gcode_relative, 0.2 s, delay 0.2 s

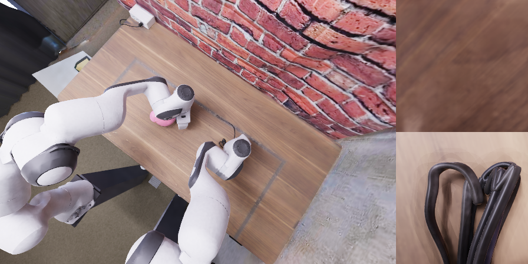R 638 -254 15, 0 -1 -100, 95 -31 0, 60. L 648 86 27, -15 16 -98, -70 -72 -1, 77. Camera 524 -136 899, 11 8 -99, 58 -81 0

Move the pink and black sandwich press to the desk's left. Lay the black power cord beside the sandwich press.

T1 G91 G1 X0.0 Y0.0 Z0.0 A0.0 B0.0 C0.0 S60.1
T2 G91 G1 X-0.2 Y0.2 Z0.4 A0.0 B0.0 C0.0 S77.9
